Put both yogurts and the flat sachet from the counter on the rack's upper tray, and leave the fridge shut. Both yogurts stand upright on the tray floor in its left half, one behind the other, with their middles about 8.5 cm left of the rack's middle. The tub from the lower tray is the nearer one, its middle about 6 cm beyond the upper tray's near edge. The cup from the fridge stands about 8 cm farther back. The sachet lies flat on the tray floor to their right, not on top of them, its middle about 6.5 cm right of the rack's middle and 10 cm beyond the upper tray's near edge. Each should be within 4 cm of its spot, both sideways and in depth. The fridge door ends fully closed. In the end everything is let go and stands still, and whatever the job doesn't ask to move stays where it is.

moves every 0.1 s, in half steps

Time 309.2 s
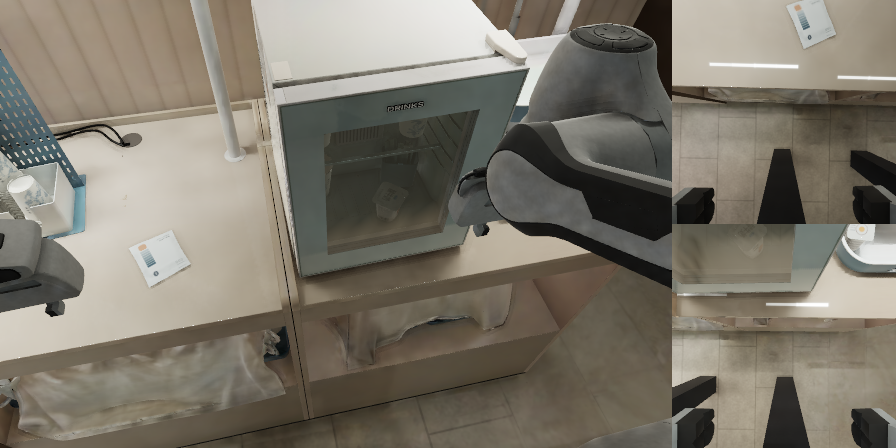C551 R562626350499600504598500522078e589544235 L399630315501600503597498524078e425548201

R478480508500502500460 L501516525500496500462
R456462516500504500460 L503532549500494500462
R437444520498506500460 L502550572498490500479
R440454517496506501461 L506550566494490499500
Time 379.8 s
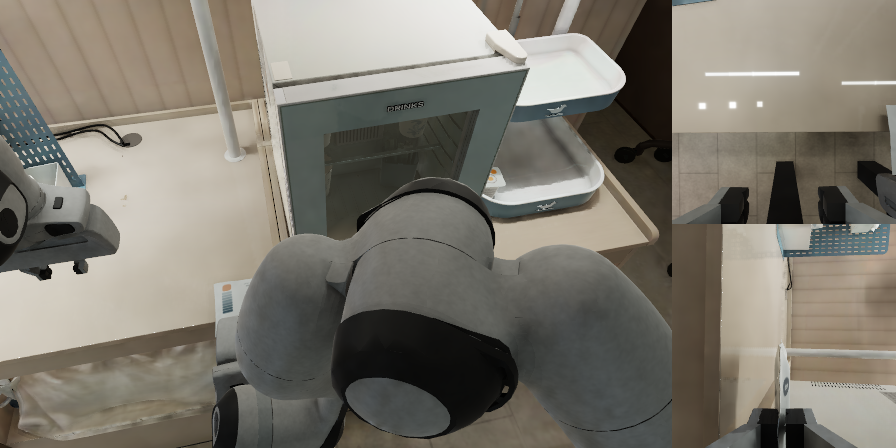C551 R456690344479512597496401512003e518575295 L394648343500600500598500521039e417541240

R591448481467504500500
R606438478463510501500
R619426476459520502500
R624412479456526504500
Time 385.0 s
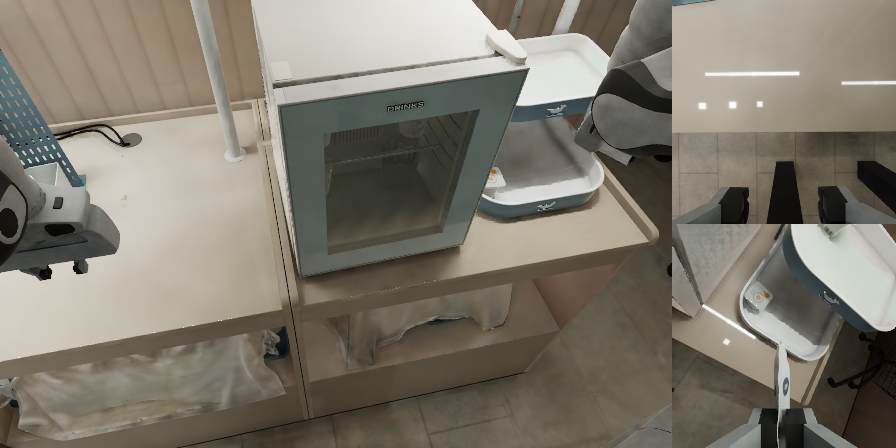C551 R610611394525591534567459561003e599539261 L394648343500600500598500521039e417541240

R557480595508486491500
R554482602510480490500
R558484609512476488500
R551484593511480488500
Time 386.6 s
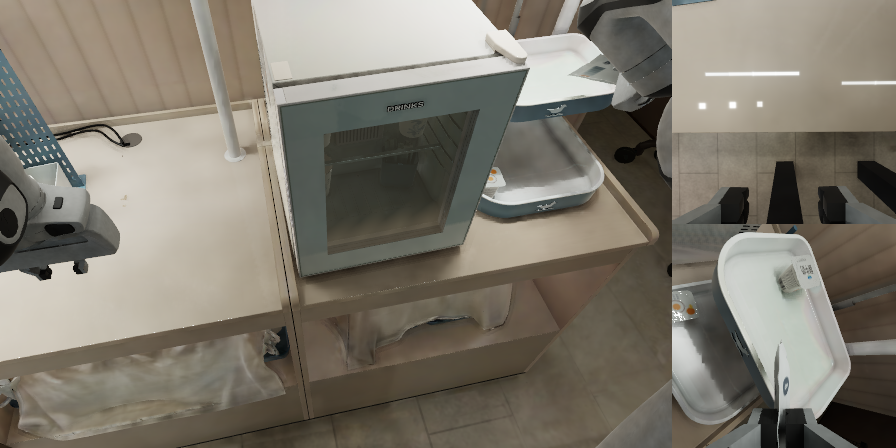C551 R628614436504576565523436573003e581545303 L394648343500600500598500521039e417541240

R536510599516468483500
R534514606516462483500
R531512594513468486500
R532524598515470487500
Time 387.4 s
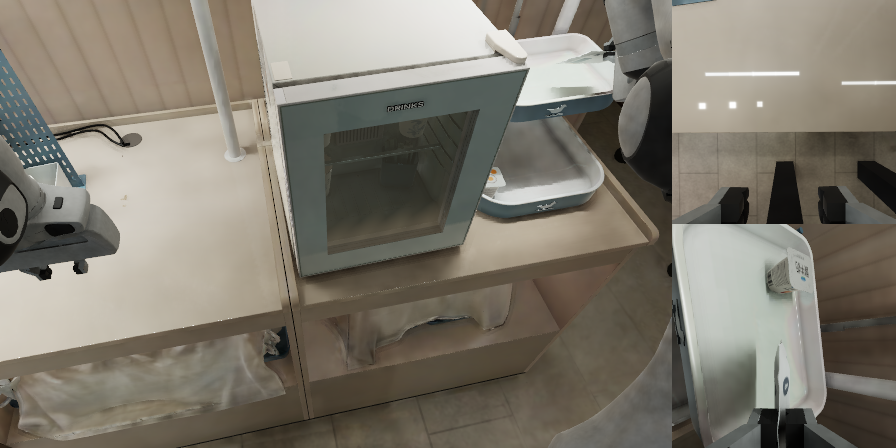C551 R633621456490567574496425567003e587557321 L394648343500600500598500521039e417541240

R516560566508490491500
R513556558505492493500
R513550549505496493500
R515532540505498495500
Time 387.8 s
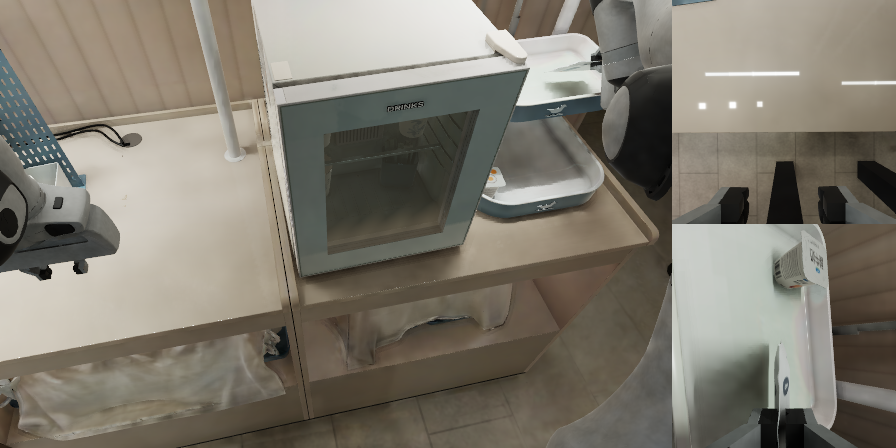C551 R632630461488566574493425566003e589563327 L394648343500600500598500521039e417541240

R516524536505498495500
R518520532505498495500
R519520530505498493500
R519522530505500493500
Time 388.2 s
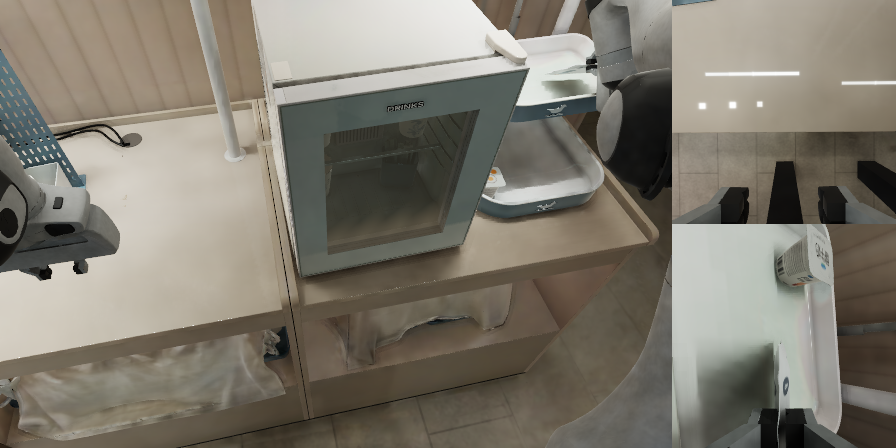C551 R632632463487566574493425566003e589565329 L394648343500600500598500521039e417541240

R517524530505500495500
R517524530505500495500
R517524530505500495500
R519518526505500493500
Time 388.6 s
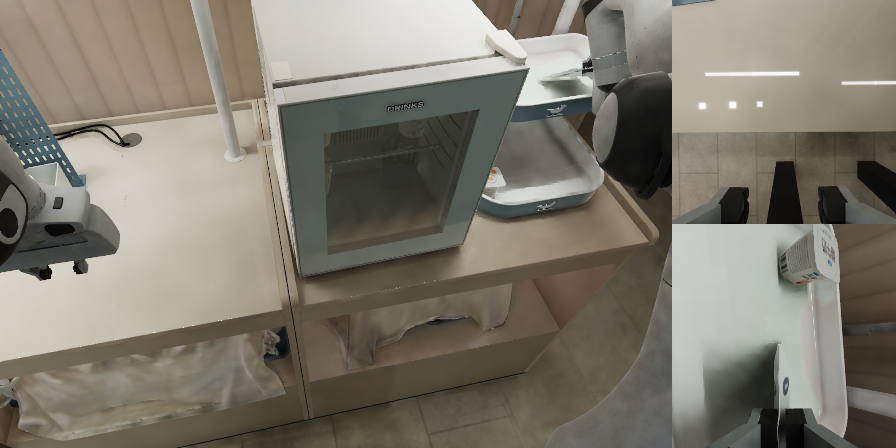C551 R632635464487566574493425566003e589566330 L394648343500600500598500521039e417541240

R520512524505500493500
R520508522505500493500
R520506522505500495500
R519504520505500495500
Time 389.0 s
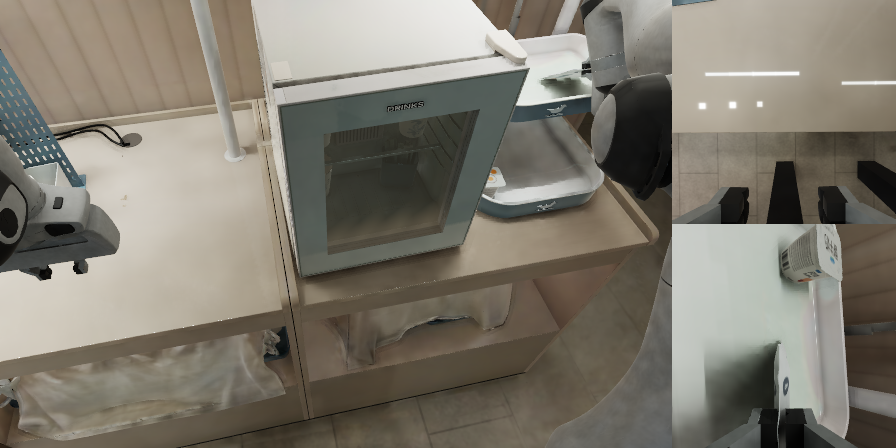C551 R632636465487566574493425566003e589567331 L394648343500600500598500521039e417541240

R519506520505500495500
R517506519503500494500
R511506514
R506504509
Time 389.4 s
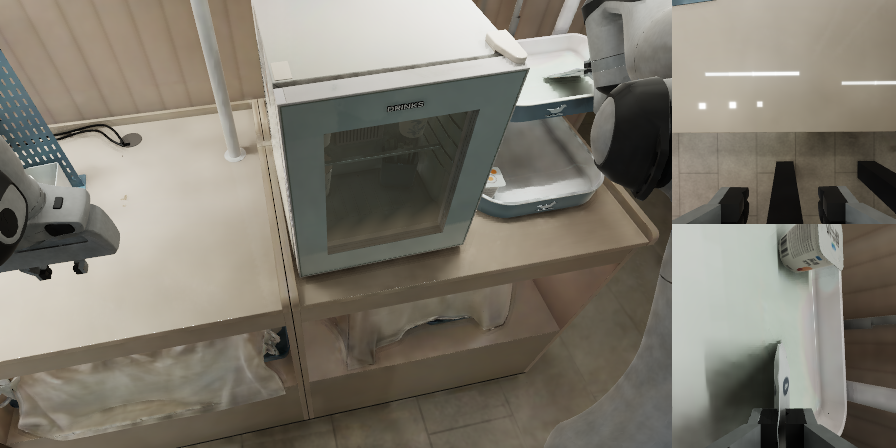C551 R634637467488565575492424564003e591569332 L394648343500600500598500521039e417541240

R499500504
hold
R497498495
R499498496
R499498496
R499498496
R499498496
R499498496
R499498496
R499498496
R499498496500500500515
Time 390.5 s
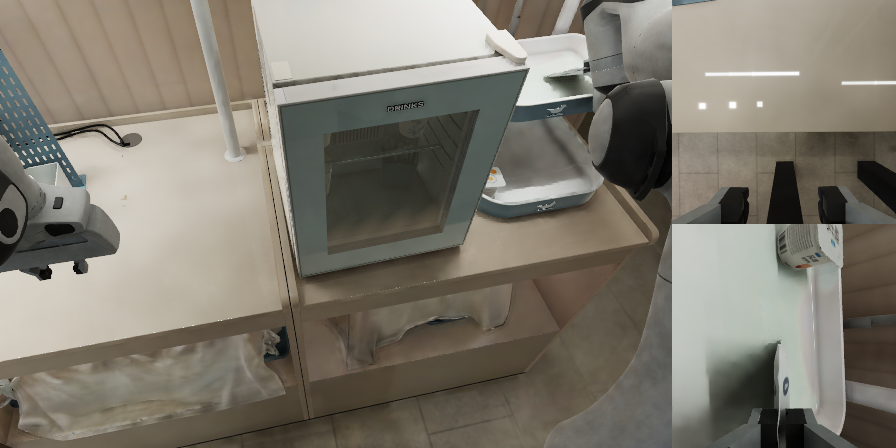C551 R634637468489565576491424564005e591570333 L394648343500600500598500521039e417541240

R499498496500500500515
R499498496500500500510
R499498496
R499498496
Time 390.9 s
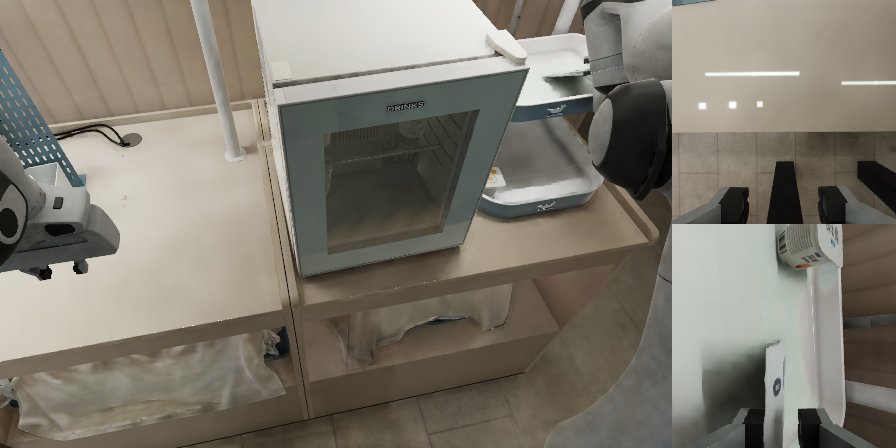C551 R634637468489564576491424564017e591570333 L394648343500600500598500521039e417541240

R499500496
R499500496
R499502496
R498508498488500498500
R498512500478500498500
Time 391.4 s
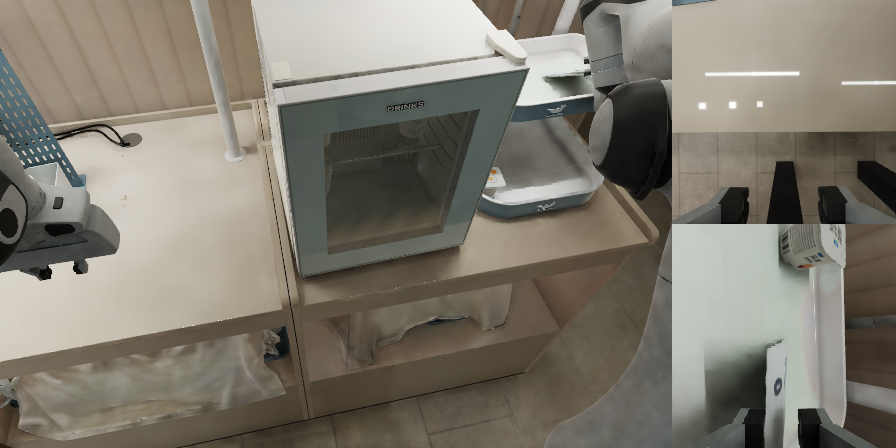C551 R634637467489566574490425566017e591570333 L394648343500600500598500521039e417541240

R496516501470500498500
R497520507467502500500
R498522512466502497508
R500526520466504497508
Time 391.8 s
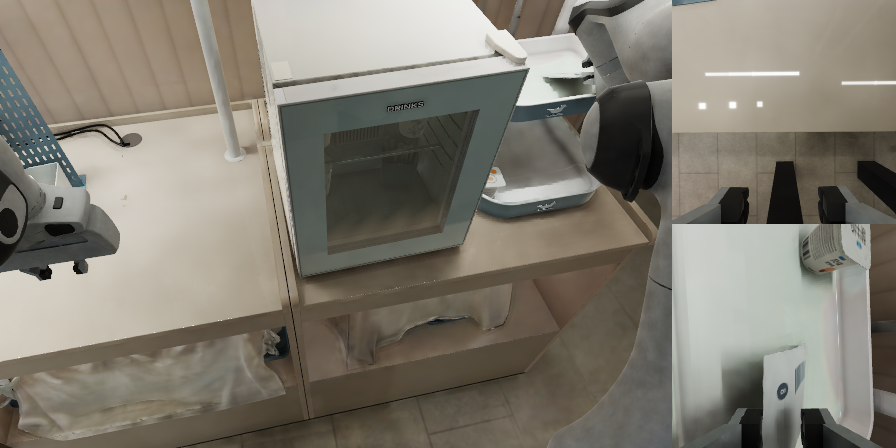C551 R633638465490578562488438577022e589570333 L394648343500600500598500521039e417541240

R501528527466504496505
R502530533467504494500
R501530535467502494500
R501530535467502494500
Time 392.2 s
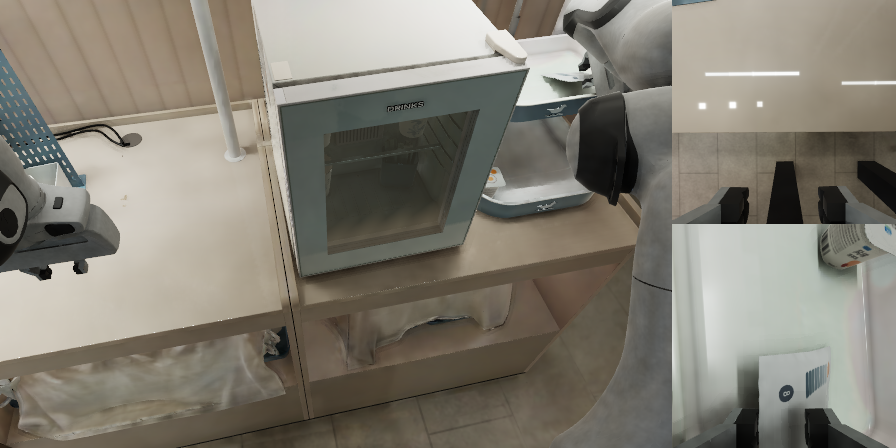C551 R633641465491588547487452587025e588575336 L394648343500600500598500521039e417541240

R501528535467502494500
R501528535465502491500
R502524533475502493500
R504520531487502493500
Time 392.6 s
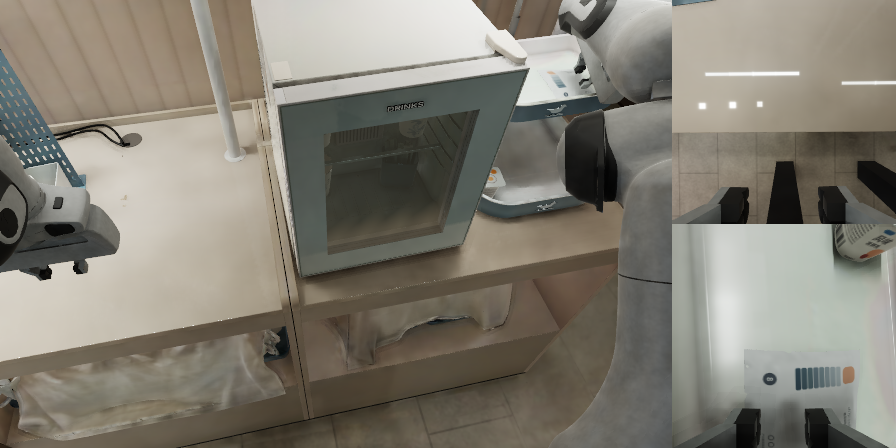C551 R633643467492594533486466593025e589582340 L394648343500600500598500521039e417541240

R505518527495502495500
R504516519496504497500
R503510515
R501508515
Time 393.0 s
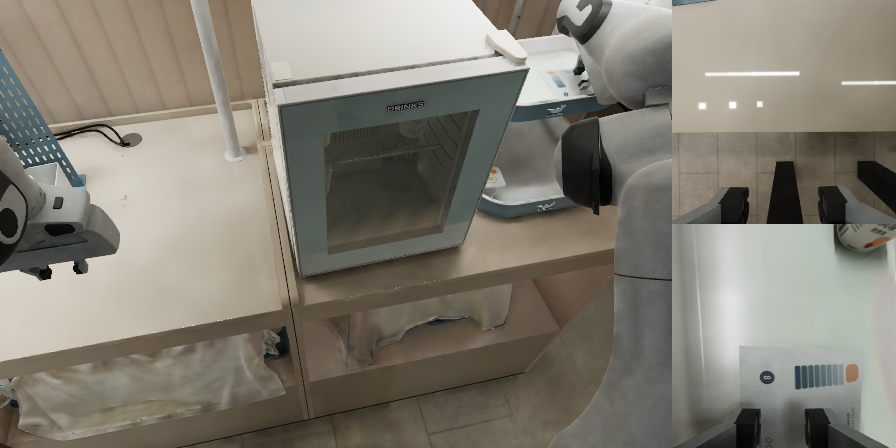C551 R634645468493595532487468594025e590584342 L394648343500600500598500521039e417541240

R501470515500502498500
R498428512507500497500
R497392507511498498500
R494368501512498500500
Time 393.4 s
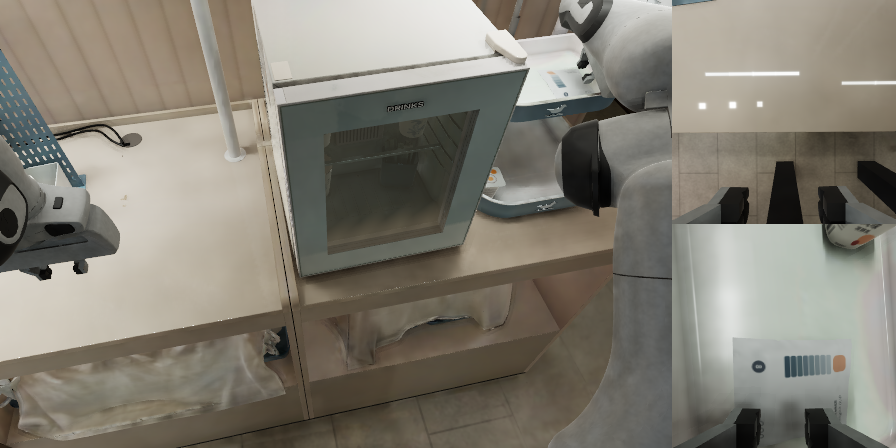C551 R635639469495594533488467593025e591585342 L394648343500600500598500521039e417541240

R493394495510498502500
R491426494506498503500
R491460494
R491480496
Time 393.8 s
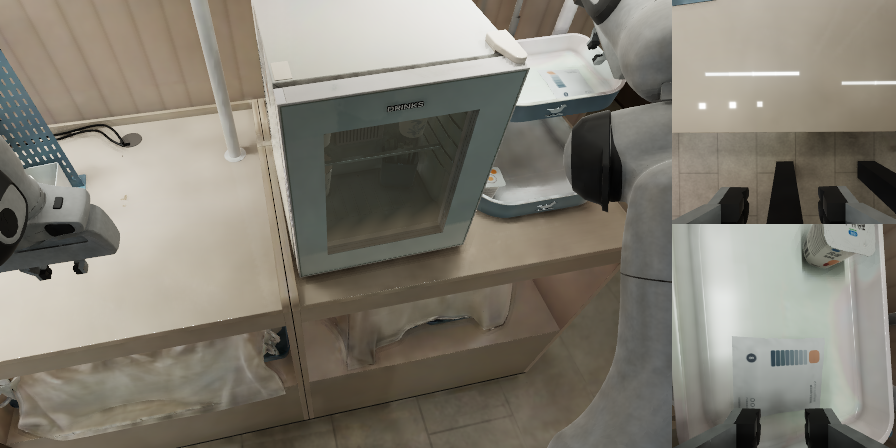C551 R635630469495593535487464593025e591581340 L394648343500600500598500521039e417541240

R490486498
R490486500
R490486500
R490486500
R492486498
R494490499
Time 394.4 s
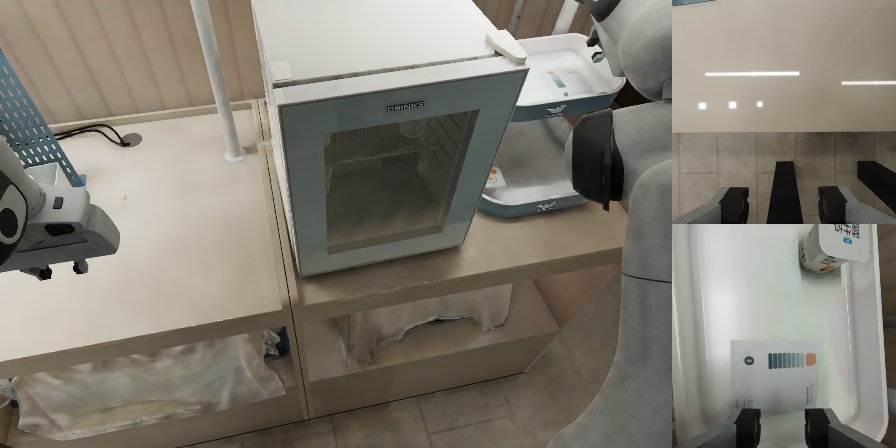C551 R634628469494593536487464592025e591581339 L394648343500600500598500521039e417541240

R496496497
R499502496
R501506496
R501506496
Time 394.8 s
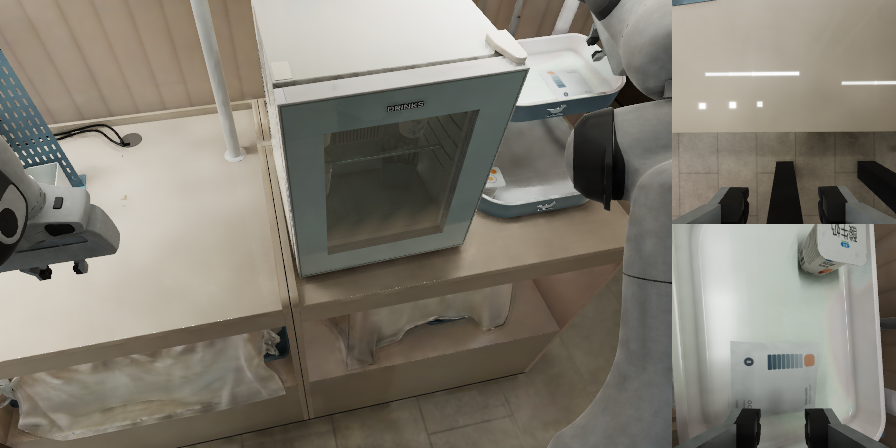C551 R634627469494593536487464592025e591580339 L394648343500600500598500521039e417541240

hold
hold
hold
hold
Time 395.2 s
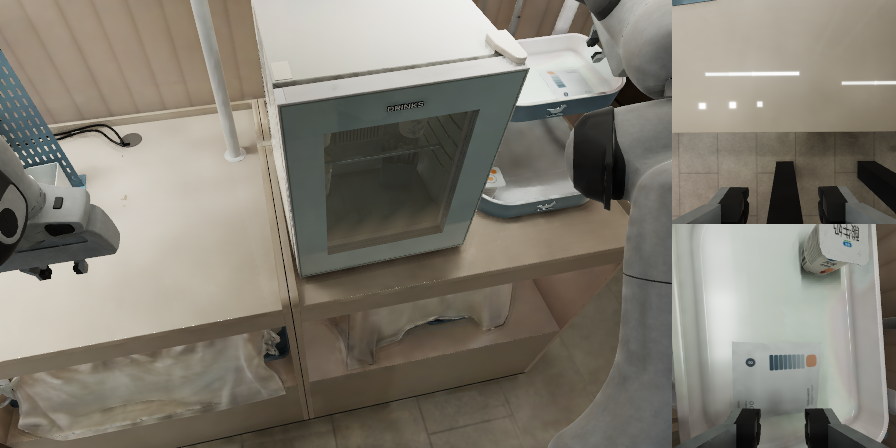C551 R634628468494593536487464592025e591580339 L394648343500600500598500521039e417541240

hold
hold
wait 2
R508498477504510513500
R517494452507518526500
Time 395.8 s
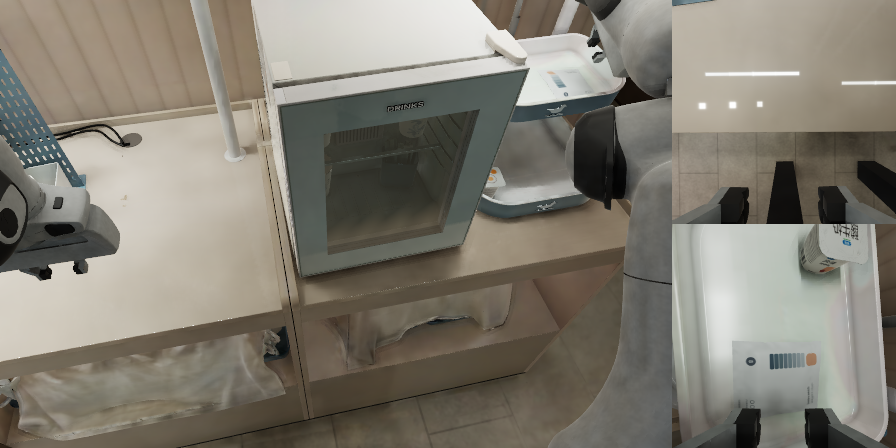C551 R634628467494593537489463592025e591578338 L394648343500600500598500521039e417541240

R520492428509526538500
R521490414512530545500
R516500407511534549500
R510514404509534549500
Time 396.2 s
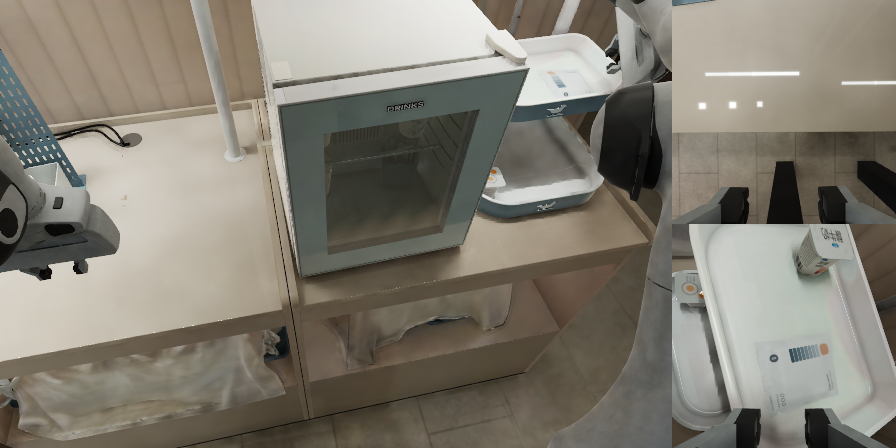C551 R639628457483589542510459591025e591568331 L394648343500600500598500521039e417541240

R503538413506534544500
R496556424505532538500
R496562438504530531500
R494568446503528529500
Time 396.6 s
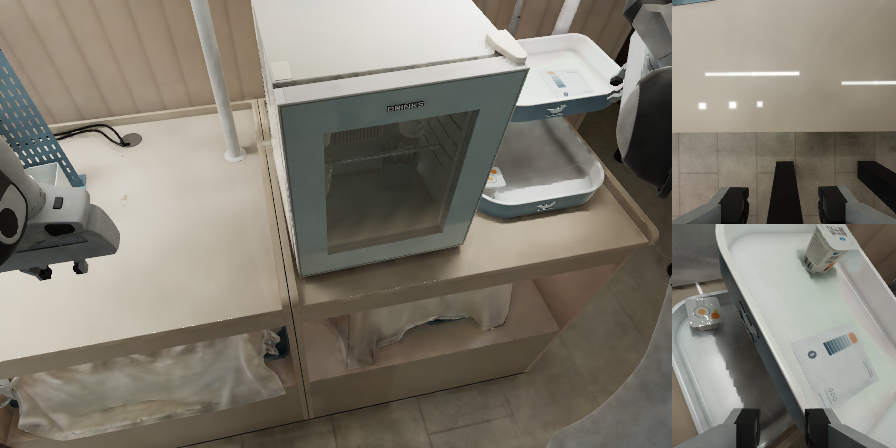C551 R639637445475585545531463588025e591561325 L394648343500600500598500521039e417541240

R495570452503528527500
R499568453503528525500
R502546468504522519500
R495544471504522519500
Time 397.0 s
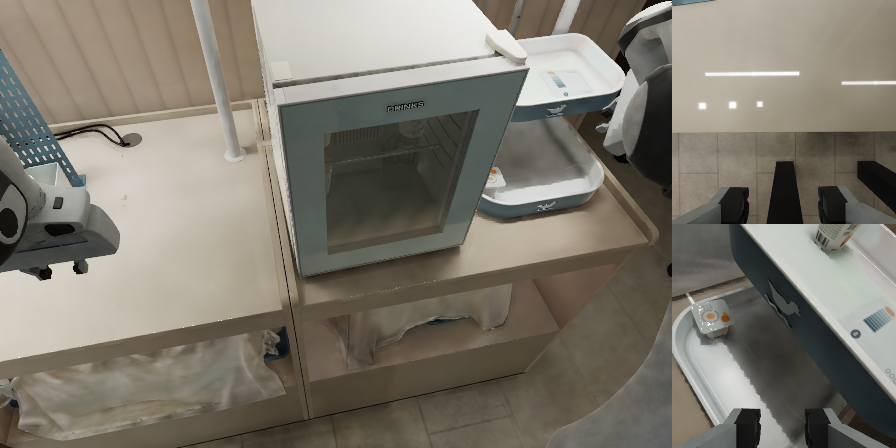C551 R637650437472584547545468584025e591560323 L394648343500600500598500521039e417541240

R487544473504524521500
R481552470506528523500
R469556472505530525500
R460556474505532525500
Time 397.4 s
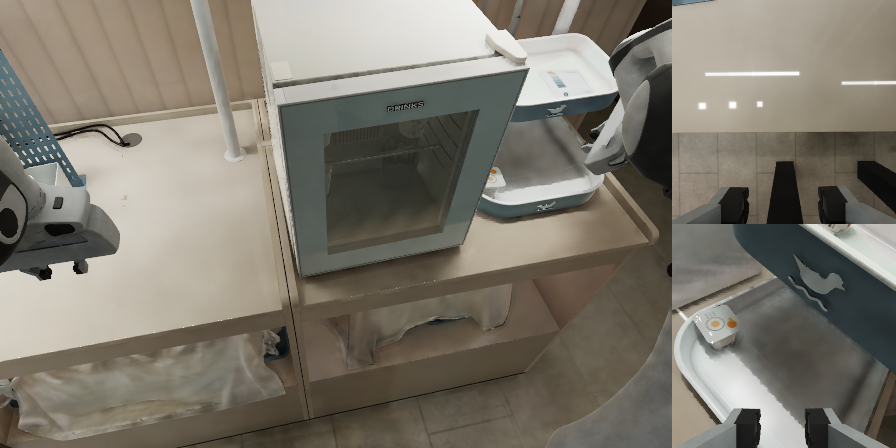C551 R631660432469581550559475577025e590559323 L394648343500600500598500521039e417541240

R457550478503530525500
R450540484506530523500
R443532491506530523500
R436530496506530523500
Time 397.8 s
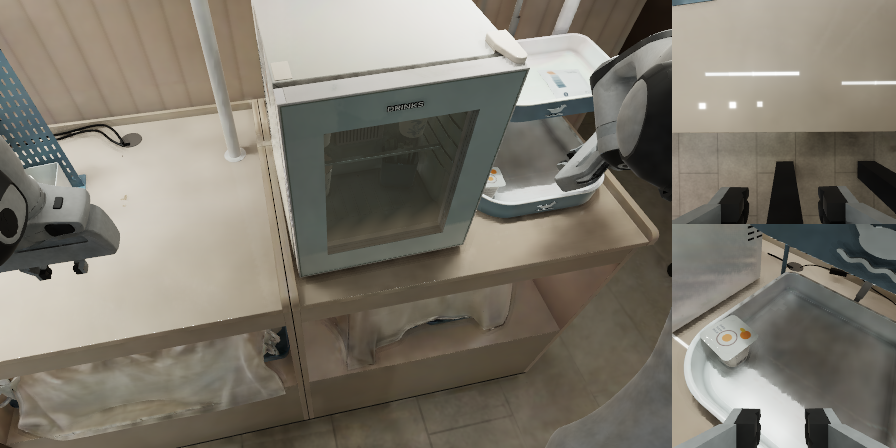C551 R621669428467578554571483568025e589559323 L394648343500600500598500521039e417541240

R457516500507522518500
R455514503505522515500
R452516505507524518500
R444518505506526520500
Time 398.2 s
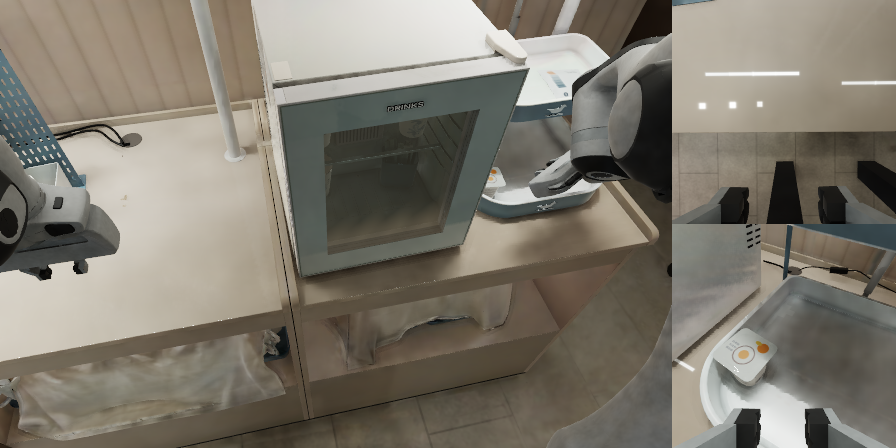C551 R611673426466575557579490560025e587559323 L394648343500600500598500521039e417541240

R454514507507522516500
R462514509506520513500
R469510512506518511500
R477508514506518511500
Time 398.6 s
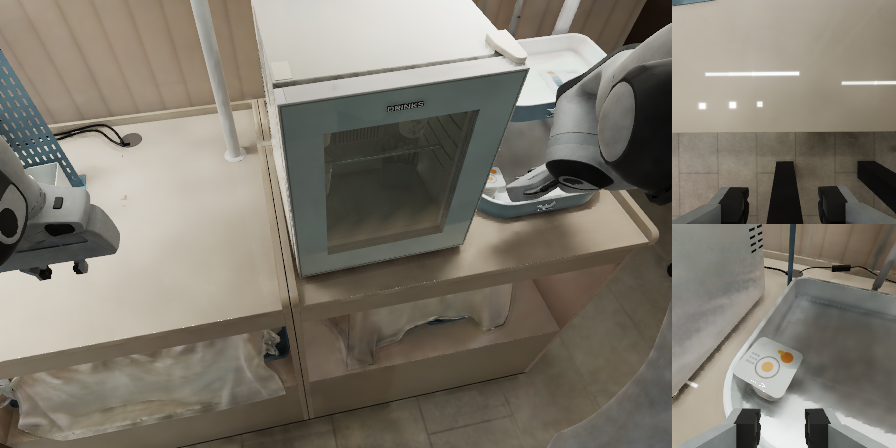C551 R602677425466573560584495553025e584559324 L394648343500600500598500521039e417541240

R481508515506516509500
R487508516507514507500
R492506519507512507500
R496506520507512507500
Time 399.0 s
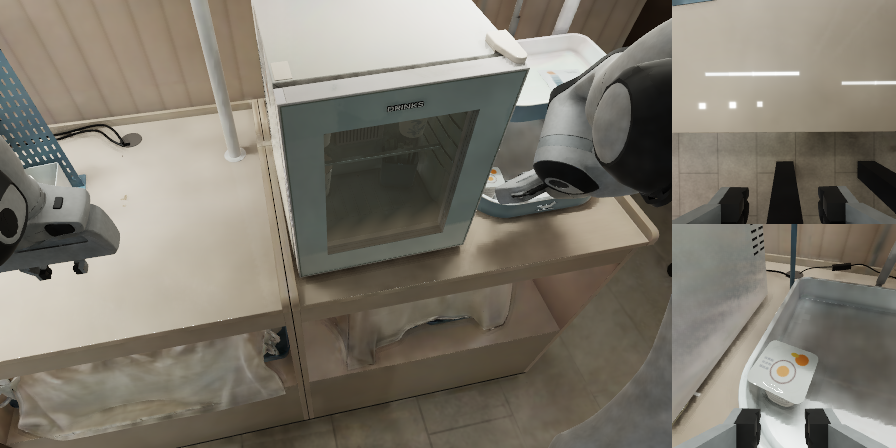C551 R598678424466572561587499549025e583559324 L394648343500600500598500521039e417541240

R498506522507512505500
R498506522507512505500
R498508522505510505500
R502506523506508503500
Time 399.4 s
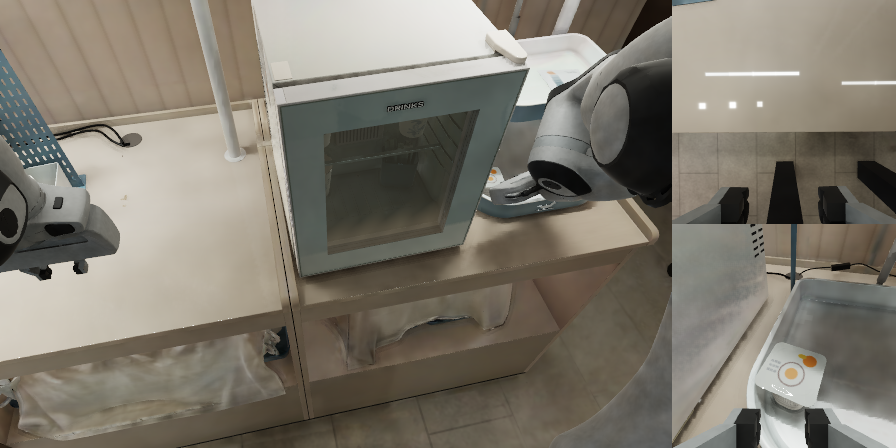C551 R595679423466571562588500547025e582559324 L394648343500600500598500521039e417541240

R508504524506508503500
R512504525506508503500
R514504525506508501500
R514504525506506501500
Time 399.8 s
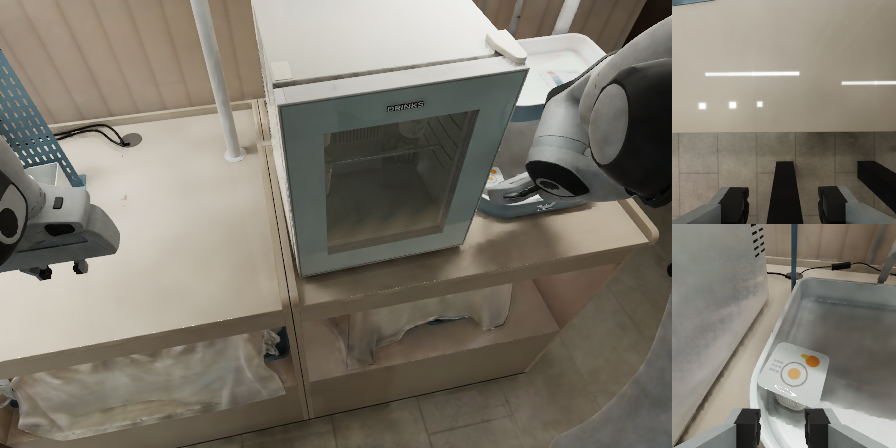C551 R595679423467571562589501546025e582559324 L394648343500600500598500521039e417541240

R514502525506506501500
R514504525506504501500
R514504523
R512504521
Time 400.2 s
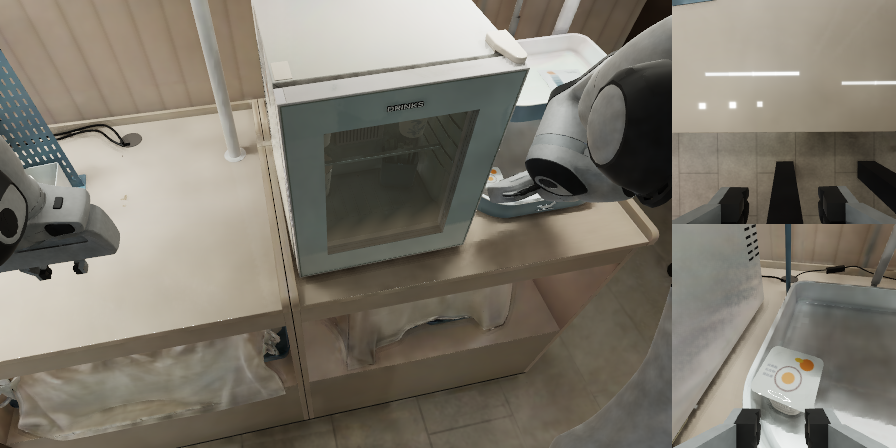C551 R596679425468570564590500544025e582560325 L394648343500600500598500521039e417541240

R508504514
R502502509
hold
hold
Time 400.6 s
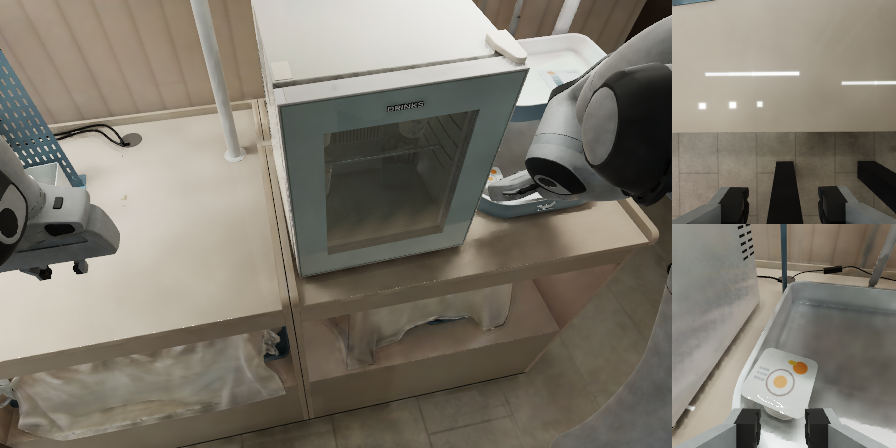C551 R596680427468569565590500544025e582561326 L394648343500600500598500521039e417541240

R501496496
R501496496
R501496496
R499496496
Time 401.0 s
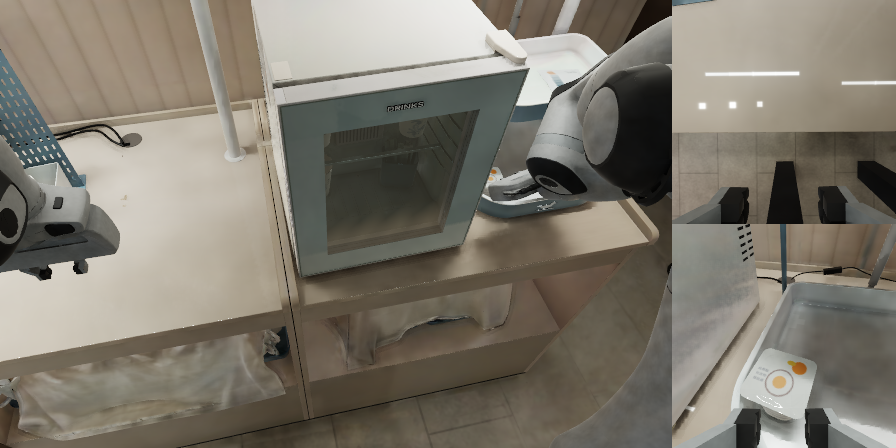C551 R597680427468569565590500544025e582561326 L394648343500600500598500521039e417541240

R497496495
R497496495
R497496495
R497496495
R486506518500504500500
R476518540500508500500
R464528562500510500500
R458542580498512498500
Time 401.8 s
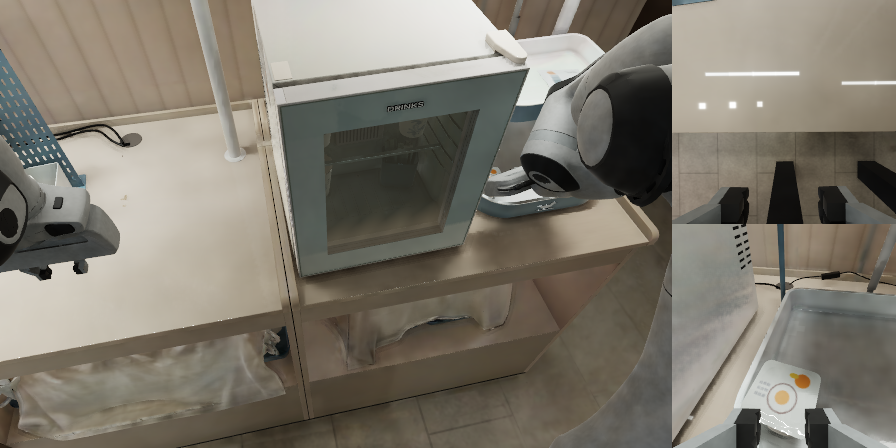C551 R594680431468567567591501542025e581563327 L394648343500600500598500521039e417541240

R466556573497510495500
R476564561494510497500
R490564543494508497500
R499560528494506499500
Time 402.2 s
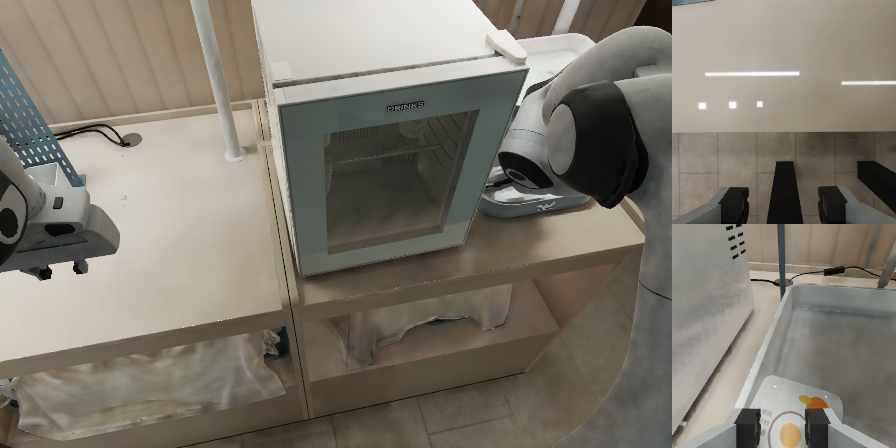C551 R589687437470568567592500540025e579569333 L394648343500600500598500521039e417541240

R504542519496506499500
R503526515496506497500
R504514513
R502516511
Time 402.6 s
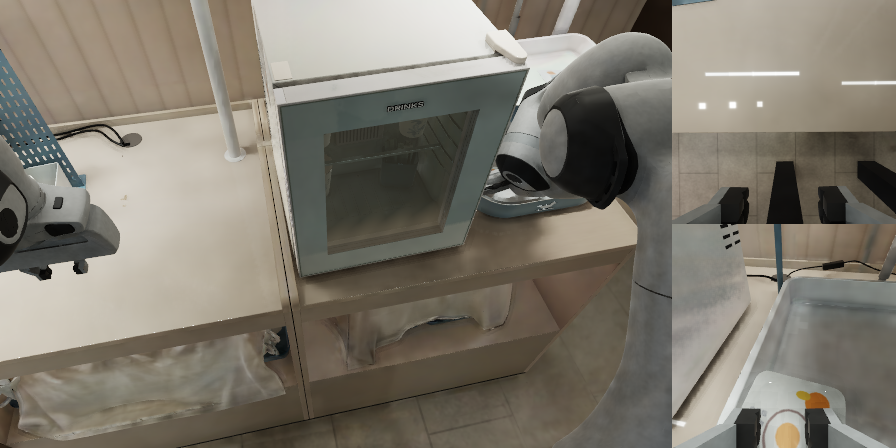C551 R589689438471568567592501539025e578572335 L394648343500600500598500521039e417541240

R502516511
R502516511
R510516512498492498500
R519516510498480500500
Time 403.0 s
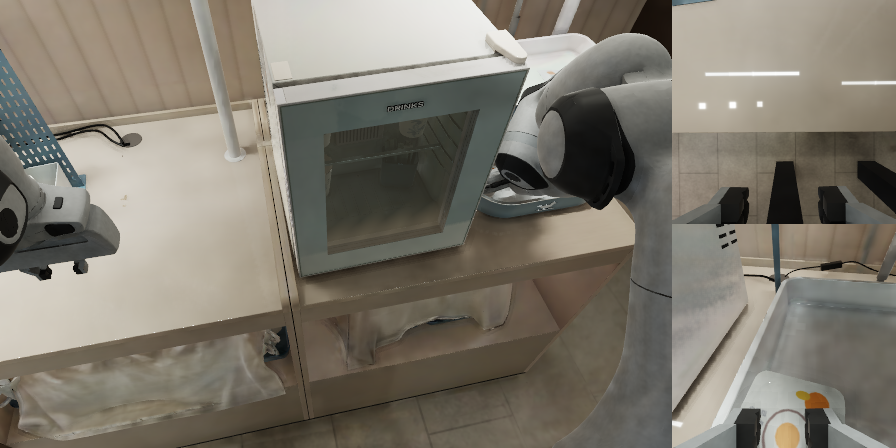C551 R590689439472568568592500539025e578572335 L394648343500600500598500521039e417541240

R529516508496470499500
R538516505496466501500
R544516504496464501500
R544516502496464501500
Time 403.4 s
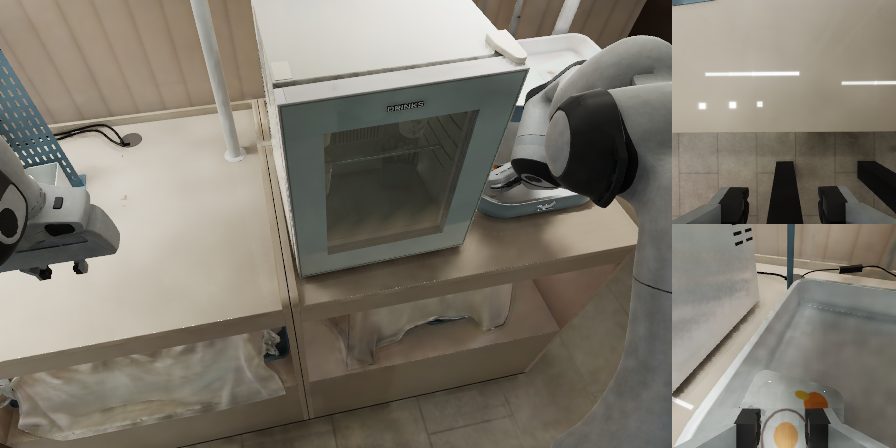C551 R594689441461568562584499555025e582574336 L394648343500600500598500521039e417541240

R543516500496464501500
R539516499496464501500
R539516497496462501500
R539516497494462501500
